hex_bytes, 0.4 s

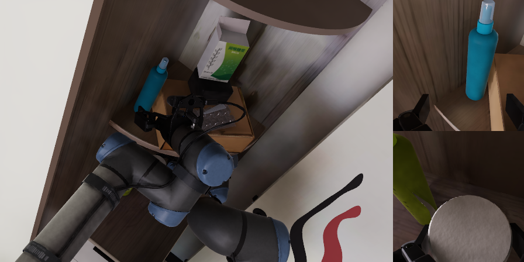R 372 1311 849, -70 70 14, 19 0 98, 88. L 225 803 688, -27 53 80, 95 0 32, 87. Camera 1415, 31 74 60, 92 -38 0

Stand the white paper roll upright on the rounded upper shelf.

7FB8048088068047F276073275877B70A7FF89C008
